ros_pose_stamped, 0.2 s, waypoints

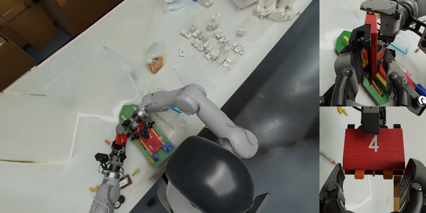R 456 90 211, -2 99 -14, 39 14 91, 92. L 423 129 217, 54 -84 -11, -74 -53 42, 27. Camera 209 44 1186, 20 -22 -95, -74 -68 0
right_pose: {position: {x: 0.4559, y: 0.0899, z: 0.2107}, orientation: {x: -0.146, y: -0.742, z: -0.640, w: 0.140}}
right_gripper: {position: 0.0921}
left_pose: {position: {x: 0.4228, y: 0.1294, z: 0.2169}, orientation: {x: 0.714, y: -0.207, z: 0.504, w: 0.439}}
left_gripper: {position: 0.0271}

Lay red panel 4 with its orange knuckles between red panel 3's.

right_pose: {position: {x: 0.4559, y: 0.0898, z: 0.2106}, orientation: {x: -0.146, y: -0.742, z: -0.640, w: 0.140}}
right_gripper: {position: 0.0525}
left_gripper: {position: 0.0000}
